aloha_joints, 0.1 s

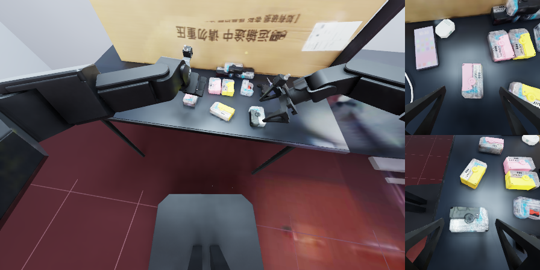R joints -66 55 82 -82 -58 54 24, 546 -212 55, 8 67 -74, 99 -11 1, 99. L joints 65 -27 -82 101 67 56 -55, 634 77 77, 56 -16 -81, -27 -96 0, 99. Torso joints 120. Base. Camera 218 26 426, 50 -1 -87, 0 -100 1
[1.130, -0.480, -1.431, 1.767, 1.174, 0.981, -0.955, 0.99, -1.148, 0.954, 1.429, -1.431, -1.007, 0.936, 0.415, 0.99, 0.120, 0.000, 0.000, 0.000]

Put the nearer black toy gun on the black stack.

[1.130, -0.480, -1.431, 1.767, 1.174, 0.981, -0.955, 0.99, -1.144, 0.951, 1.429, -1.428, -1.005, 0.936, 0.413, 0.99, 0.120, 0.000, 0.000, 0.000]
